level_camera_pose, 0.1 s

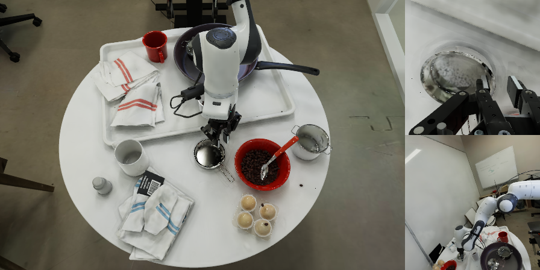R 66 736 359, 5 96 -29, 86 11 50, 26. Camera 769, 1 89 46, 100 -1 0
R516684340505596471586511550026

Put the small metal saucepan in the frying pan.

R517687337505595468586512550026
